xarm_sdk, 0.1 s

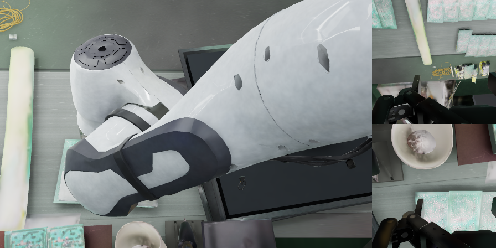R 371 76 93, -5 1 -100, 6 100 1, 88. L 350 360 411, 50 0 -87, 1 100 1, 88. Camera -4 18 852, 56 -7 -82, -4 -100 6
right.set_servo_cartesian([370.5, 76.0, 92.9, 179.4, -2.7, 176.8])
right.set_gripper_position(850)
left.set_servo_cartesian([350.4, 359.7, 411.2, 179.3, 29.9, 178.8])
left.set_gripper_position(849)

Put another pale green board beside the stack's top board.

right.set_servo_cartesian([361.1, 103.7, 67.0, 180.2, -3.4, 176.3])
left.set_gripper_position(850)
